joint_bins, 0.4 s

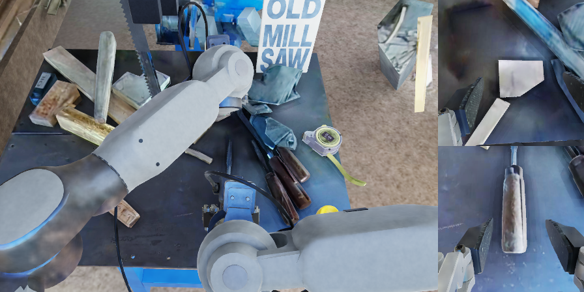R joints 33 77 -71 107 144 10 83, 504 70 59, 60 -1 -80, -2 -100 0, 55. L joints -25 -75 58 -52 -129 38 -54, 789 97 50, 53 3 -85, 6 -100 0, 77. Camera 177 88 710, 59 1 -81, 1 -100 0

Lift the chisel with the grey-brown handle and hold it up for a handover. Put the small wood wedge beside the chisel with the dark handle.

141 134 116 125 143 137 118 140 122 128 142 128 119 123 132 195
